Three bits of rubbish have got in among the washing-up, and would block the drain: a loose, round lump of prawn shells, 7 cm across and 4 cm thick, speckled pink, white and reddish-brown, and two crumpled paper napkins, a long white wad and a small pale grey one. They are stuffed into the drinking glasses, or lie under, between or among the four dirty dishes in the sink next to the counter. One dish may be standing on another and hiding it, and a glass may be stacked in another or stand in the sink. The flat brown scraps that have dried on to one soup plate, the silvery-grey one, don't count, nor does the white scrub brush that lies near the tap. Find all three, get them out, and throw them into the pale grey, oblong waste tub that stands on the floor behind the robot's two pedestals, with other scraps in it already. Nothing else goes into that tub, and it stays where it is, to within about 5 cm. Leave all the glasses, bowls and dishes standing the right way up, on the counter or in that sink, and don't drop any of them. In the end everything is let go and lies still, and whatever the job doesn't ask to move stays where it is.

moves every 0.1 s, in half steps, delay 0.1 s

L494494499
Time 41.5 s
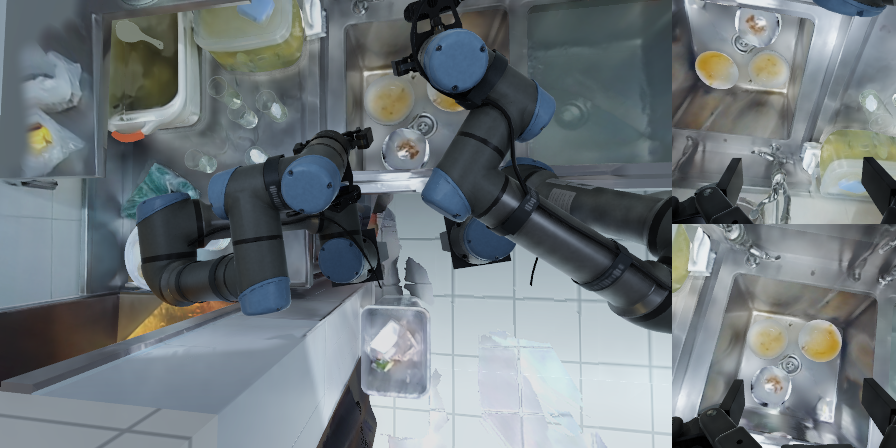C578 R509694350493588546598498518087 L461693313495589546401502486088

L477476497
L452450493499500504500
L426426489499500506500
L403412484497500509500
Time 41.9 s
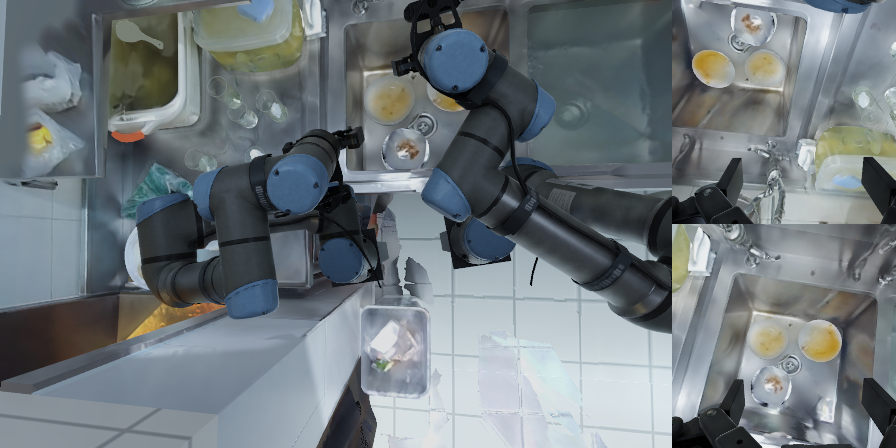C578 R509694350493588546598498518087 L455688312493589546401500486088

L380404481499500508500
L359404478498500510500
L345410475498500510500
L341420475497500509500
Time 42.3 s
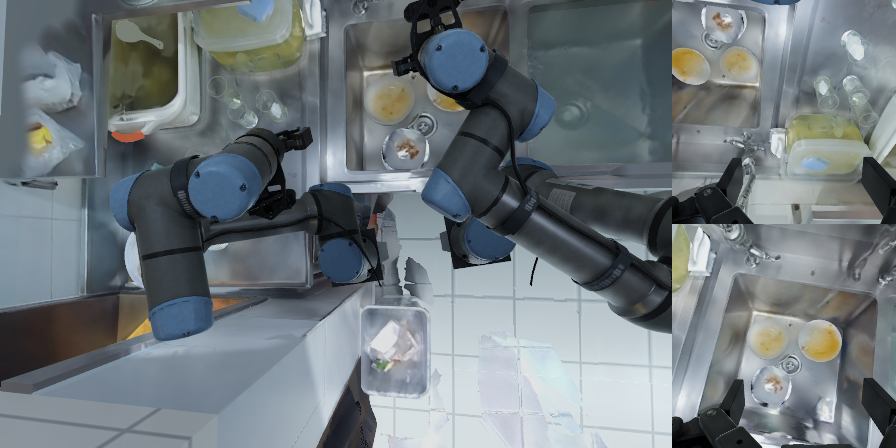C578 R509694350493588546598498518087 L432670308488589545401494486088

L336432472497498509500
L340444473497500509500
L355460475499500508500
L377474478499500508500
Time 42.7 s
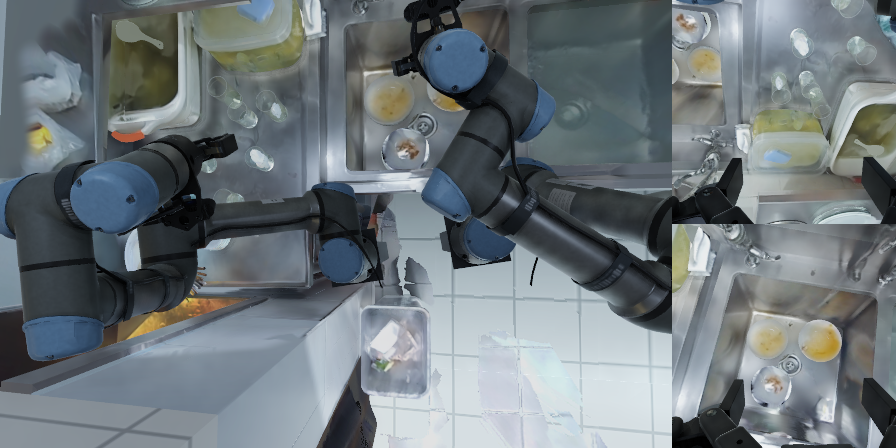C578 R509694350493588546598498518087 L402658303483589543402489486088

L404484482499498506500
L442490488
L477496495
hold
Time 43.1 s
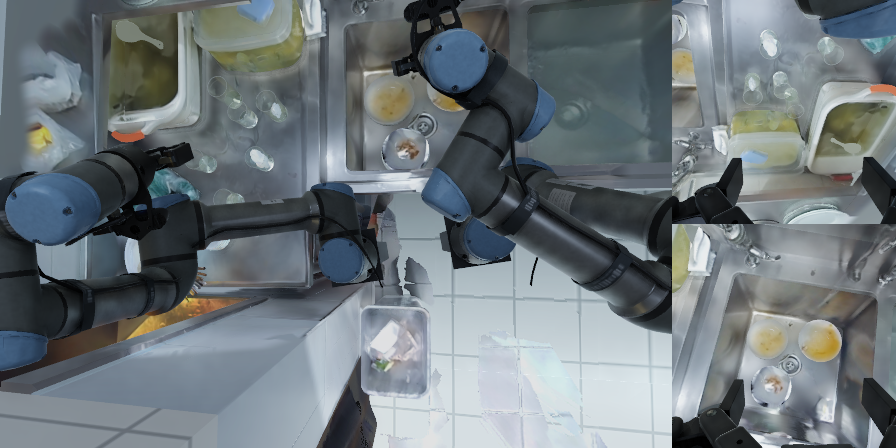C578 R509694350493588546598498518087 L385656300480588543402485485088

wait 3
R492502501
R473508508498494500500
R442516517498486502500
R411526525496476503500
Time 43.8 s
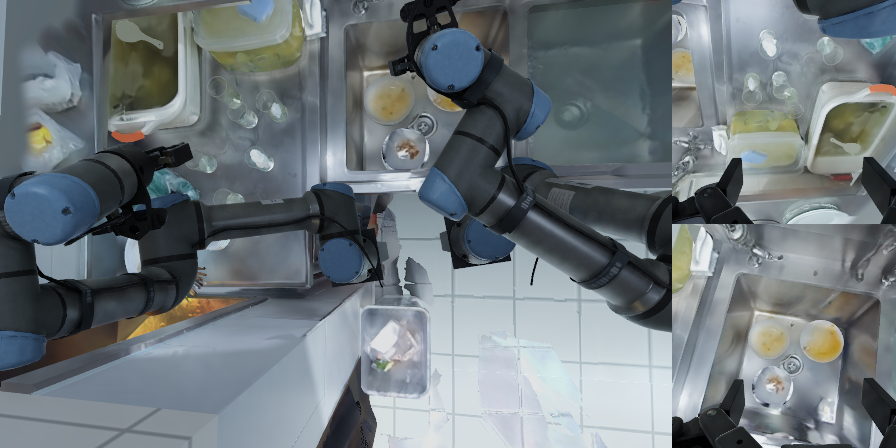C578 R506695350492589546598498520087 L385655300480588542402485485088

R383536531496470503500
R360548535496464503500
R343558535499460504500
R333568535499456506500
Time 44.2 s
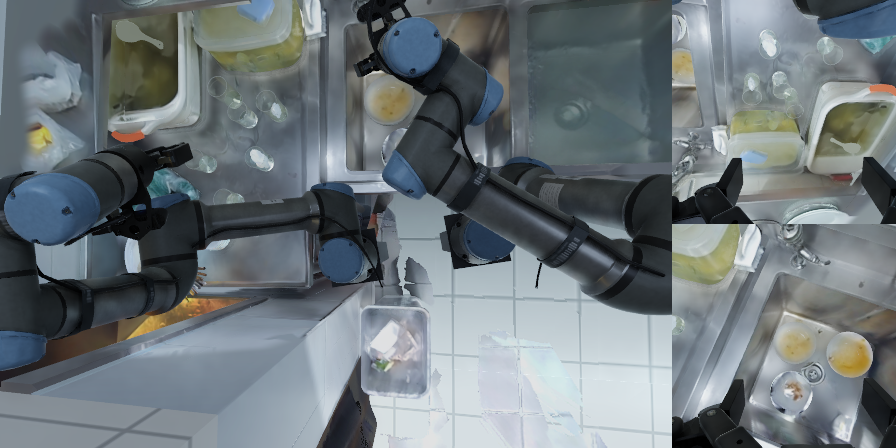C578 R484702356482589541592501539087 L385655300480588542402485485088

R327582532499452506500
R324592528501450508500
R327600522503448508500
R337606516505446509500
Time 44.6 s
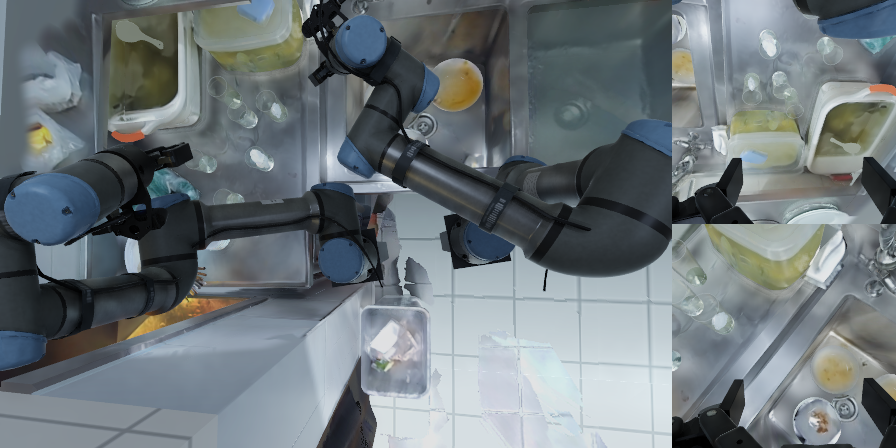C578 R452717362466588533576505565087 L385655300480588542402485485088

R346610509507446509500
R359610503510450511500
R376612494510452511500
R393606490510456511500
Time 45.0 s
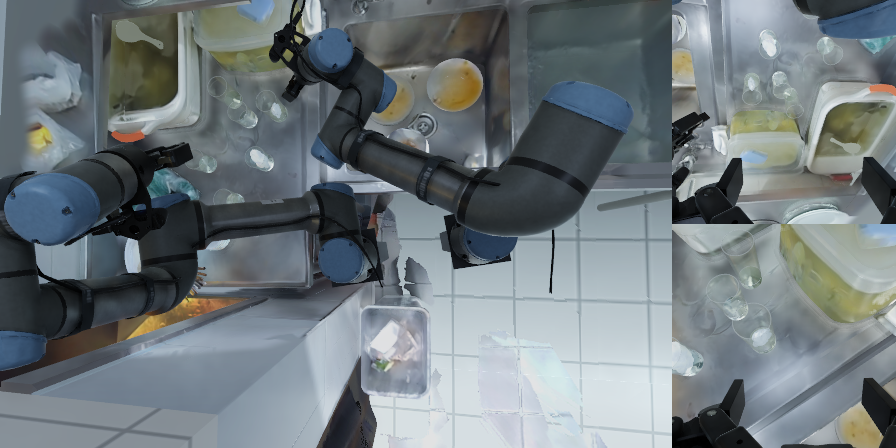C578 R424737364451584524550505586087 L385655300480588542402485485088

R411596487512460510500
R429584484511466508500
R447570486509472507500
R461554486505478505500
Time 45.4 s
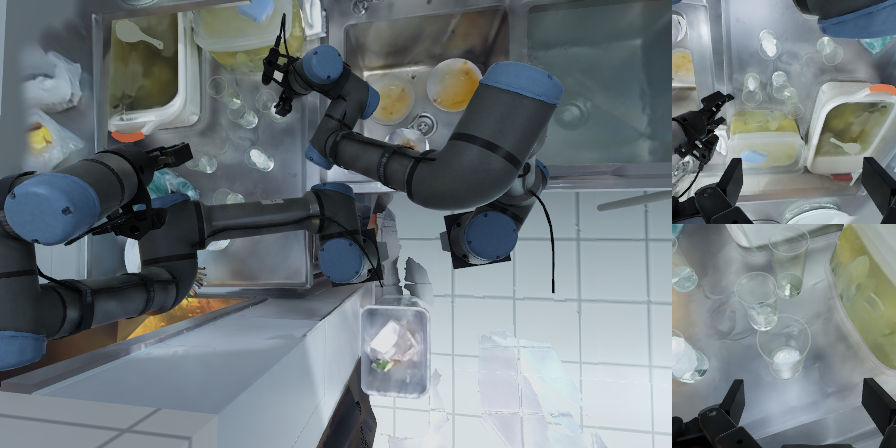C578 R408754362440579516527501596087 L385655300480588542402485485088

R476534491503486504500
R489514496502494502500
R496502501
hold
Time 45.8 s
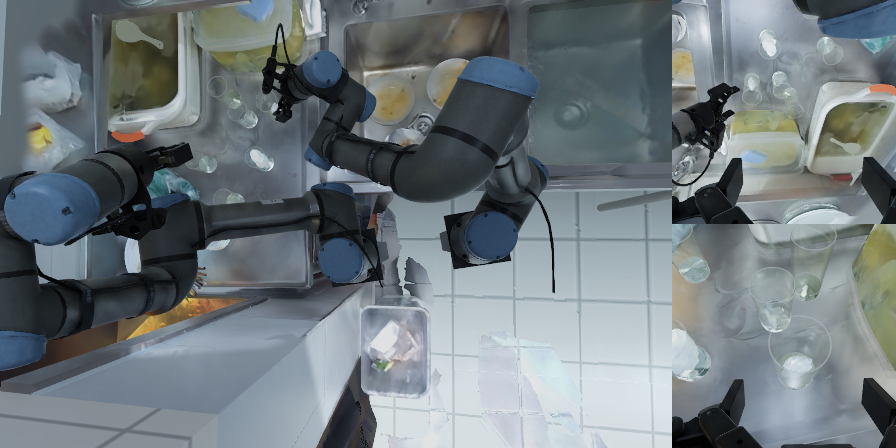C578 R404759361438577513519499598087 L385655300480588542402485485088

hold
hold
R471530506
R422590518
R404618522
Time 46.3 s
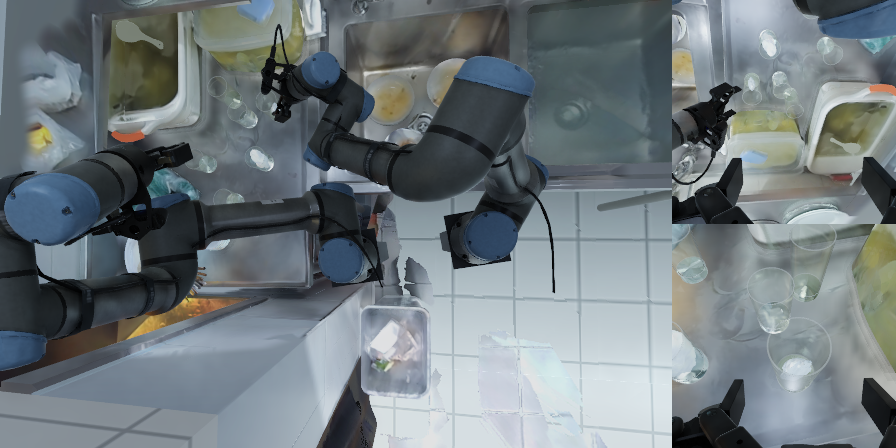C578 R401763362438577513519499598087 L385655300480588542402485485088

R439580513
R482524503
hold
hold
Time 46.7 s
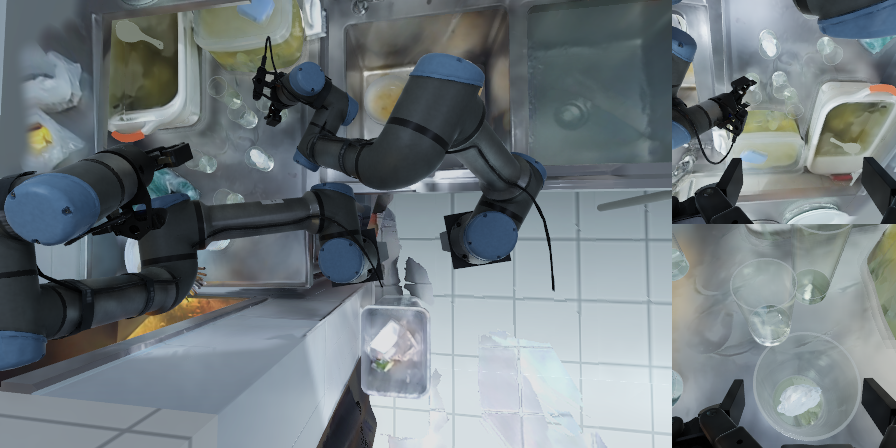C578 R391775364438577513519499598087 L385655300480588542402485485088

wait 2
R500498500500500500460
R500498500500500500460
R500500500500500500460
R500500500500500500460
